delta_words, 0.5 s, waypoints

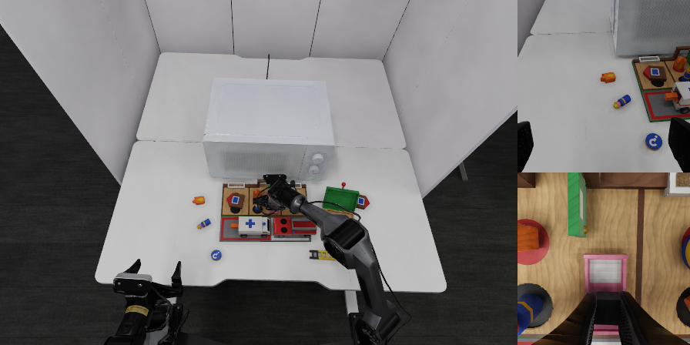R 84 1033 493, 1 97 26, 100 0 -1, 17. L -243 812 209, 5 46 89, 100 0 -6, 100. Camera 1073, 2 85 52, 100 -2 0

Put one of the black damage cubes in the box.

R right 93 up 53 near 24 tipaway 0 close 14 L right 0
